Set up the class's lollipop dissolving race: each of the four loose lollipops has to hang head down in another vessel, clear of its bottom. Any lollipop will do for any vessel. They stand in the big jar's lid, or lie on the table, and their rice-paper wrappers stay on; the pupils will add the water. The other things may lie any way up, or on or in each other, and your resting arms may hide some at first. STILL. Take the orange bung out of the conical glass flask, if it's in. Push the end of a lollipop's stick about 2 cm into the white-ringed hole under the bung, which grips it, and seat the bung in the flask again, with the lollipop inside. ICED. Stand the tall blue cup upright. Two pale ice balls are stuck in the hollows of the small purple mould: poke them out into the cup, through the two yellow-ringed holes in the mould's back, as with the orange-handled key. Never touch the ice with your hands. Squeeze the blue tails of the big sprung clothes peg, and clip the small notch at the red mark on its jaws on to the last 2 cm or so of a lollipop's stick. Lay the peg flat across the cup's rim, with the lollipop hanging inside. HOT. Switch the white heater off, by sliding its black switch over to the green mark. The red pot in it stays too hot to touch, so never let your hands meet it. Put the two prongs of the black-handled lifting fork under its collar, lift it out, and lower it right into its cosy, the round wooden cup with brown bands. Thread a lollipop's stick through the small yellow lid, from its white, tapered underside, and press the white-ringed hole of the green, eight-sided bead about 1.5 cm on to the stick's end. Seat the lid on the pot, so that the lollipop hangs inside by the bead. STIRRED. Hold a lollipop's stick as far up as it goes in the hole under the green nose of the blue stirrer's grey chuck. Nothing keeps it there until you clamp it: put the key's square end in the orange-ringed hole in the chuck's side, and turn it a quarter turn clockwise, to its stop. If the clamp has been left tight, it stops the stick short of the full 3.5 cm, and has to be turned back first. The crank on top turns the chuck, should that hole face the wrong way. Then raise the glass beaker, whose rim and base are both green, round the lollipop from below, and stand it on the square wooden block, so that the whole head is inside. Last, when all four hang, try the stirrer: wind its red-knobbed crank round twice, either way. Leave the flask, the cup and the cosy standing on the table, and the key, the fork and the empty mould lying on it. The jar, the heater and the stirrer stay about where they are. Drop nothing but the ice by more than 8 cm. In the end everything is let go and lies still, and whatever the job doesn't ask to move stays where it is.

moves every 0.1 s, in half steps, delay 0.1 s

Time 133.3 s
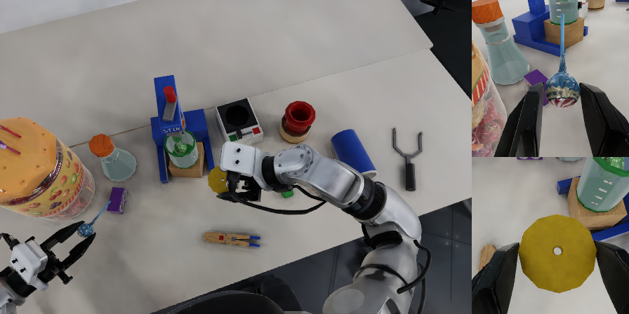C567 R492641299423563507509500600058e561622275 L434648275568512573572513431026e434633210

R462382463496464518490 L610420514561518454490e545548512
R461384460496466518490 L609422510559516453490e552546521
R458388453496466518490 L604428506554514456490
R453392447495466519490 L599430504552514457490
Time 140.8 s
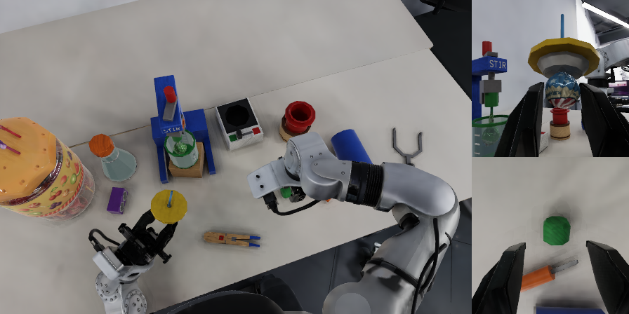C567 R527659301498600499468500595048e564605279 L474630278559440555572507431026e456649211

R506502502
R506502502
R506502502
R504500501
hold
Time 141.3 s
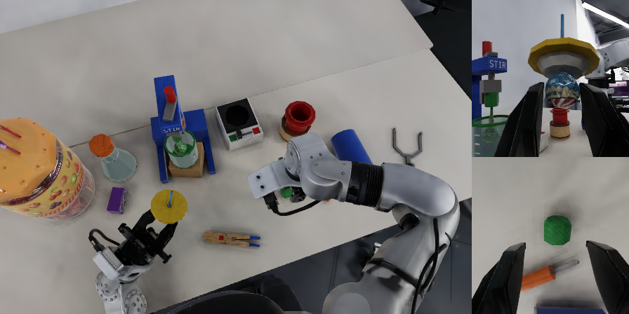C567 R528660301498600500468500595048e564605278 L474630278559440555572507431026e456649211

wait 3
R501522503
R501544504500504500500
R499550504
R494542504
R494524504
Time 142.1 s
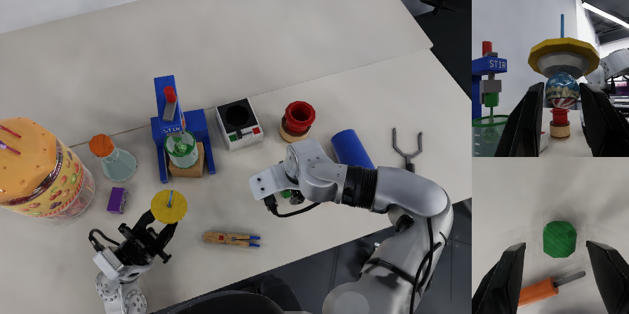C567 R529666301499600499471500596048e563608278 L474630278559440555572507431026e456649211

R495510502
R496502499500500500466
R494502498500500500466
R494502498500500500478
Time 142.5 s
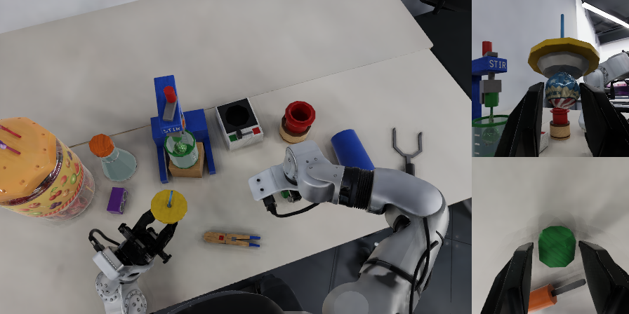C567 R529668302499600500471500596030e563610279 L474630278559440555572507431026e456649211

R494500498499498502488
R494500498499498502488
R494500498499498502488
R497472497
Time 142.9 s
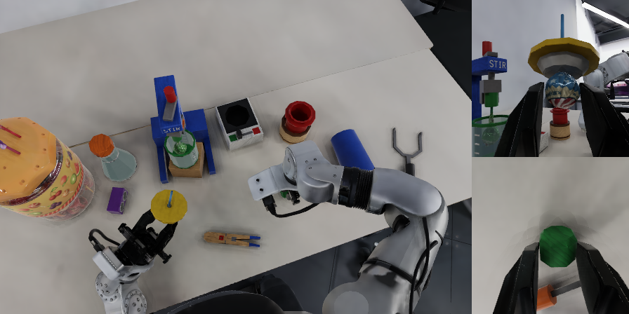C567 R529668302499600500471500596025e563609279 L474630278559440555572507431026e456649211

R497446497499500504490
R477414492487502529490
R458402487476504553490
R427394478468502576490
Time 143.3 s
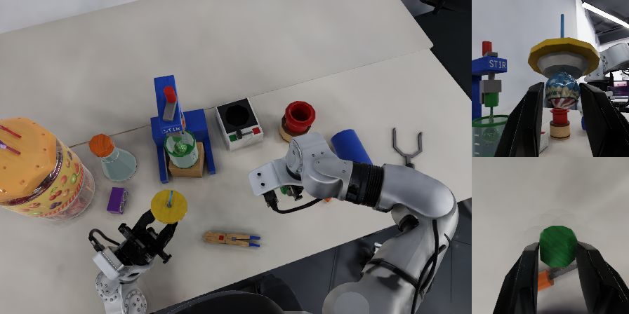C567 R527659301491600497471500596025e565606278 L474630278559440555572507431026e456649211

R407392475467500584490
R399390472468500588490
R398388471470500589490
R398384471469500591490
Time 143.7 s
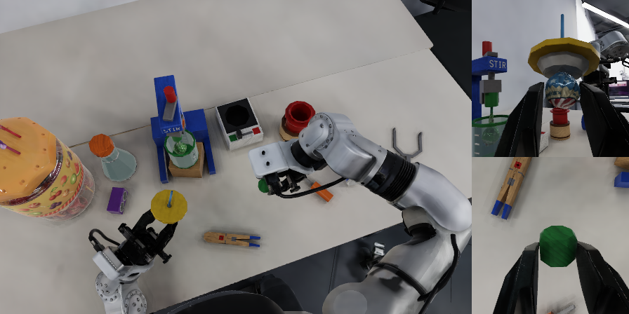C567 R512643296448582478470506595025e568606275 L474630278559440555572507431026e456649211

R401380473469500591490
R406378472467498590490
R412376472467498592490e481546506
R418374473467500592490e473554505
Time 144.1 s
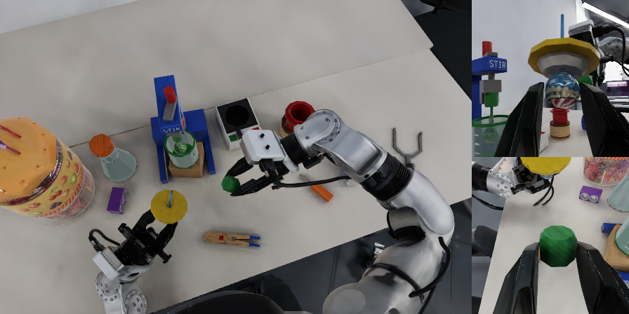C567 R495626291415540466466509594025e566613275 L474630278559440555572507431026e456649211

R425376473465500591490
R435384474468500582490
R446396478474500571490
R466446483483500547490
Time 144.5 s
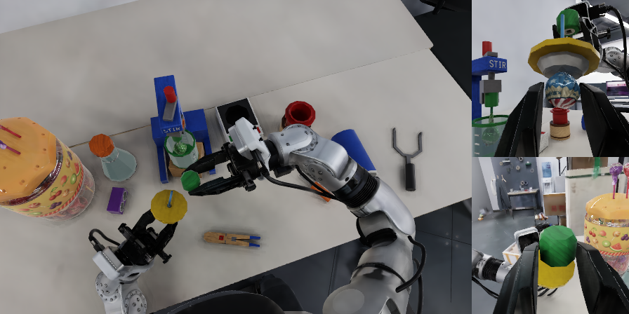C567 R482608287408486463462509592025e559624276 L474630278559440555572507431026e456649211

R476490485490500528490
R488510491497500509490
R494506494
hold
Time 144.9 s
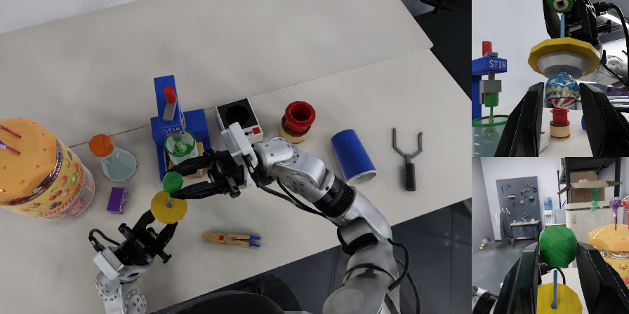C567 R477605285411469465461508592025e554630274 L474630278559440555572507431026e456649211

R501496496
R501496496
R501498496
R501498496
R501498498
hold
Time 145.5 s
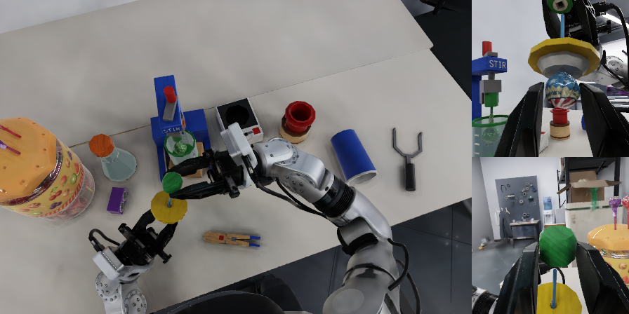C567 R477605285411469465461508592025e554630274 L474630278559440555572507431026e456649211

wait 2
R501502498503500492490
R501508498506498483490
R499512497507498475490
R499514497506498472490
R499512497502498482490
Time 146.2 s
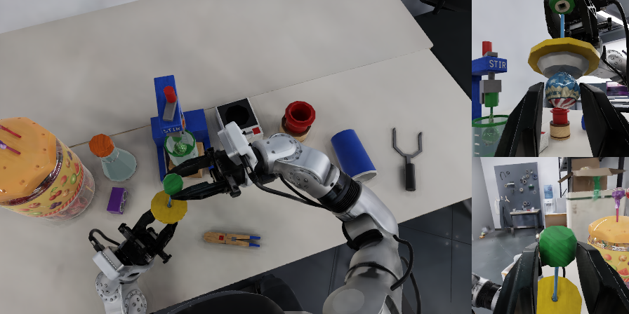C567 R477605284409479463461508592025e555627276 L474630278559440555572507431026e456649211

R500508500501498492490
hold
hold
hold
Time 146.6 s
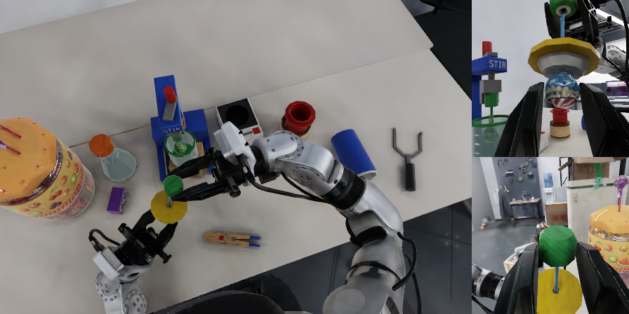C567 R477607284408485463461510592025e556625277 L474630278559440555572507431026e456649211

hold
R497504501497500501490
R498510499496500505490
R498512499
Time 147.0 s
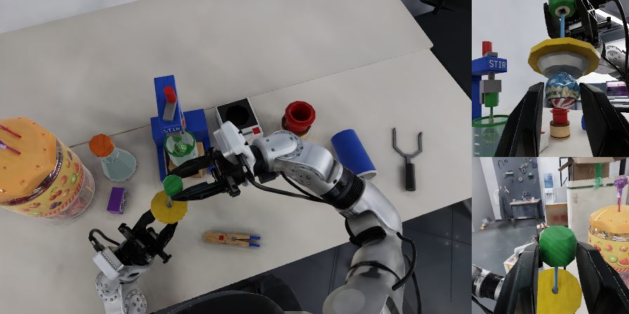C567 R477607284409484463461510591025e556625277 L474630278559440555572507431026e456649211

R499512502
R499506502
R497506501
R496506499
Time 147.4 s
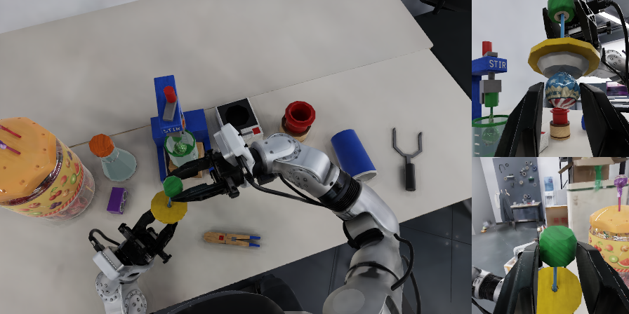C567 R477608284409482463461510591025e555627276 L474630278559440555572507431026e456649211

R498506495
R501506496
R506506496
R506506500
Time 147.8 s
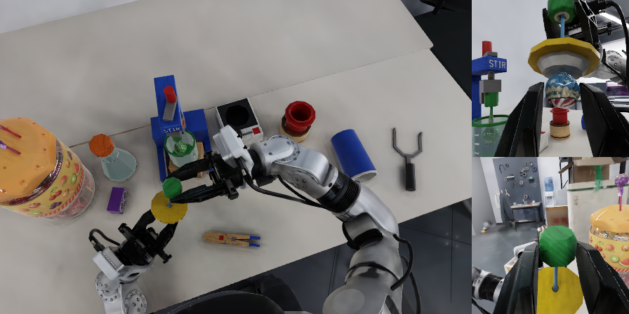C567 R477609284409482463461510591025e555627276 L474630278559440555572507431026e456649211

R506506502
R502506505
R498506506
R497506503 L497498501
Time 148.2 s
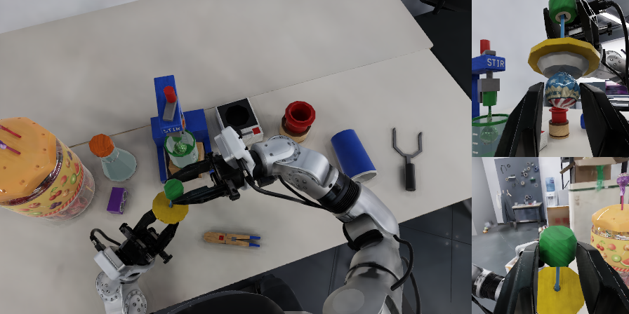C567 R477609284409482462460510591025e556628276 L474630278559441555571507430026e456649211

R496504501 L496496501
R496502499 L497498501
R497502497
hold
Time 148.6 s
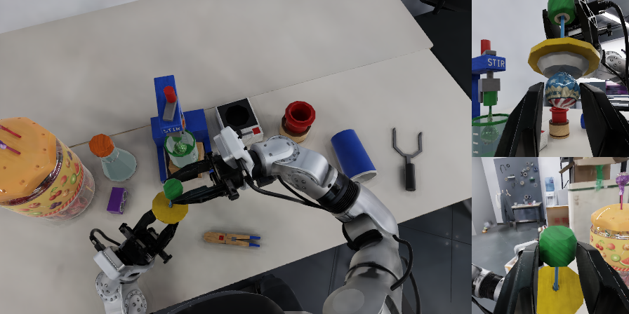C567 R477609284409482462460510591025e555628276 L474630278559441555571507430026e456649211

hold
hold
hold
hold
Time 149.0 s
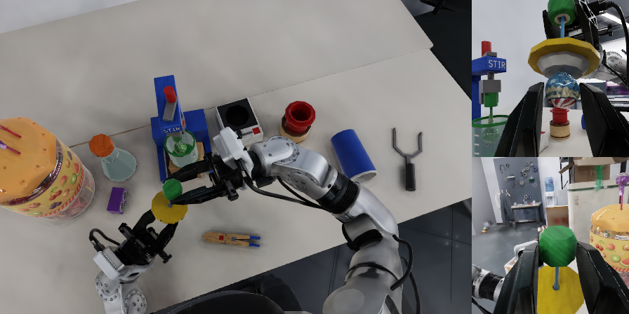C567 R476609284409482463460510591025e555628276 L474630278559441555572507431026e456649211

R498508499499500502490
R496512499499500504490
R498512499
R497516497499500504490
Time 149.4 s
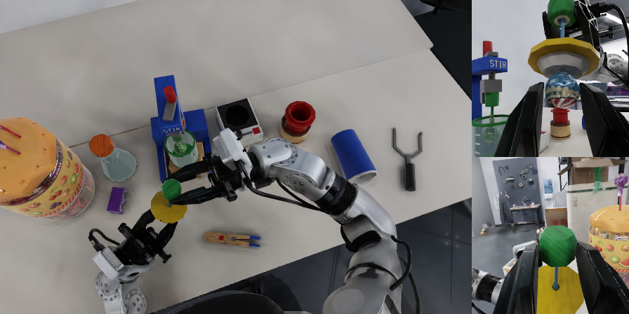C567 R476610284409480463461510592025e555629275 L474630278559440555572507431026e456649211

R498520495499500504490
R498516495
R499508497
R501506498
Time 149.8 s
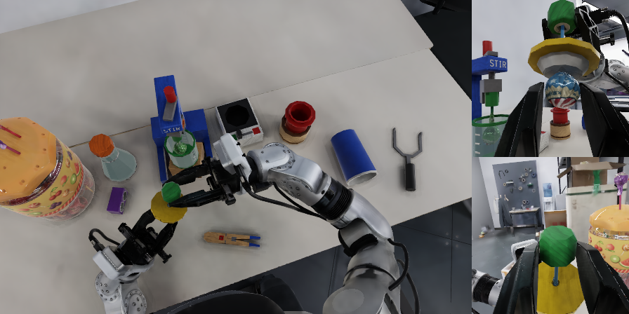C567 R476612284409478464461509592025e554631274 L474630278559440555572507431026e456649211

R501506498
R501504498
R501504498
R499504497
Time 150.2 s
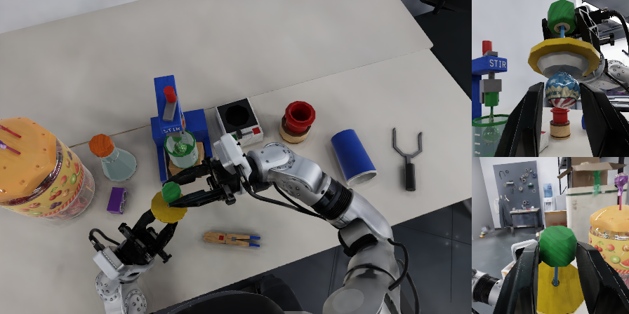C567 R476612283410477464461509592025e554631274 L474630278559441555572507431026e456649211

R499504497
R499504497
R501504498
R501504498
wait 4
R500500500 L500498500502500501518
R500496500 L500498500502500501518
R501490504 L498498499502500501513
R502480507502504507490 L499504497
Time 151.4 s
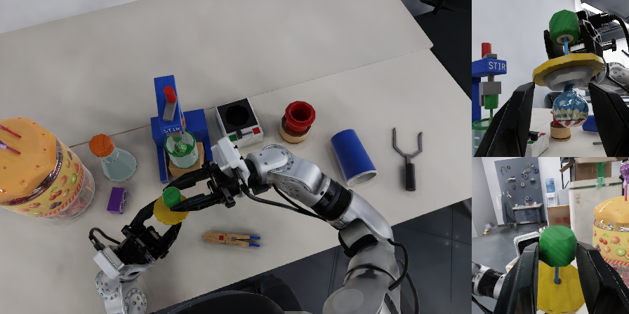C567 R475615282409480462460512591025e554631274 L474630278559440554572508431042e456649211

R502480507503504510490 L482506481
R504480508503504510490 L464508464
R526486535503518503490 L457504459
R549492565503532499490 L460500462
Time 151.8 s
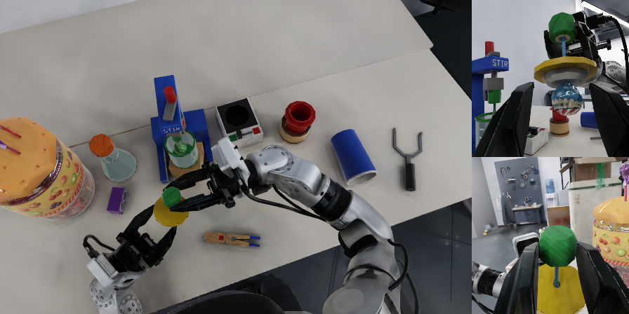C567 R476615283409480464461511591025e555631273 L471631275559441555572507431043e455649209

R572498590502546494490 L474498478
R580496597503552492490 L485500488
R586496603505558491490 L493500495
R586492603507558492490 L494502498
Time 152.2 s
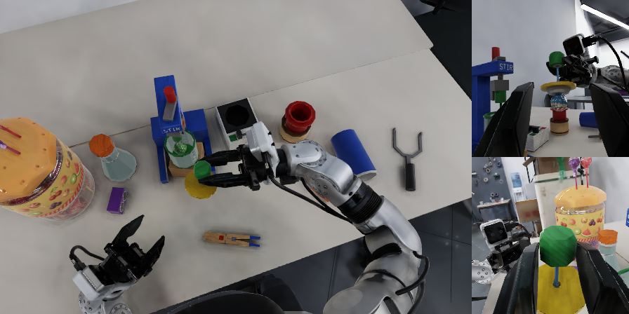C567 R488618297401488488487515598025e564628269 L467631271559440554572508431043e454648206

R588490602506558494490 L496502499
R593490606507560492490 L496502499
R598490606509560493490 L496502499
R600490604511562493490
